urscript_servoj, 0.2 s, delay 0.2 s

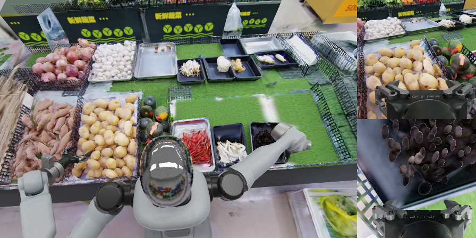R joints -150 -33 15 52 66 19 -21, 289 -802 -52, 11 -21 -97, 87 -46 20, 102. L joints 142 -53 -113 -121 -53 35 51, 297 474 285, 76 -29 -58, -35 -94 1, 102. Camera -145 -23 1237, 53 -3 -85, -7 -100 -1
servoj([-2.6233, -0.5726, 0.2631, 0.9102, 1.1552, 0.3391, -0.3592]) # right
rq_move(0) # right
servoj([2.4868, -0.9324, -1.9808, -2.1067, -0.9238, 0.6082, 0.8969]) # left
rq_move(0) # left

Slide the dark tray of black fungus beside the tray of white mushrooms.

servoj([-2.5970, -0.6137, 0.2054, 0.9788, 1.0509, 0.3714, -0.2506]) # right
